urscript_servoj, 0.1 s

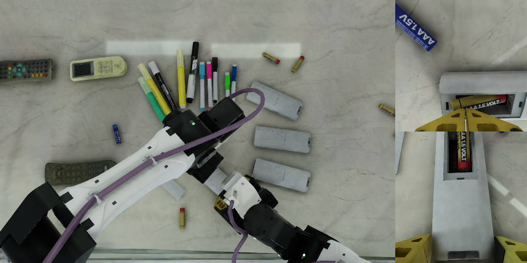R joints 59 84 13 29 10 9, 186 -59 14, 53 53 -67, 71 -70 1, 45. L joints -49 118 86 -58 0 -8, 252 16 38, -1 0 -100, -66 -75 1, 0. Camera 151 -1 847, 20 1 -98, 0 -100 -1
servoj([1.0264, 1.4658, 0.2263, 0.5050, 0.1666, 0.1548]) # right
rq_move(133) # right
servoj([-0.8558, 2.0528, 1.5020, -1.0109, -0.0042, -0.1348]) # left
rq_move(255) # left

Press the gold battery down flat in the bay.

rq_move(159) # right
servoj([-0.8546, 2.0712, 1.4423, -0.9455, -0.0050, -0.1340]) # left
